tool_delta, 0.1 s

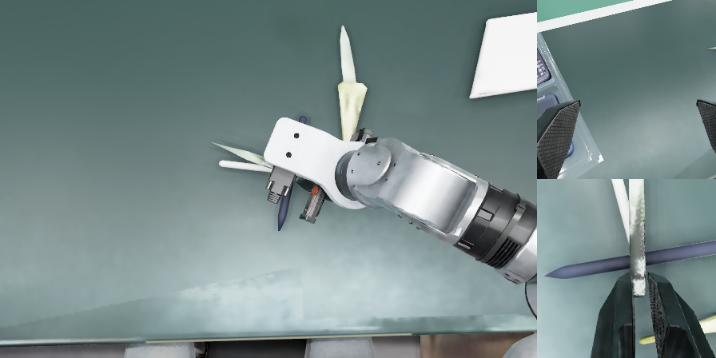R 60 688 100, -39 91 15, 37 1 93, 10. L -285 527 12, 29 59 76, 94 -1 -35, 82. Camera 707, 3 99 14, 100 -3 0

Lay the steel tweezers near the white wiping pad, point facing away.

R506499485500504500490 L500500500500500500500
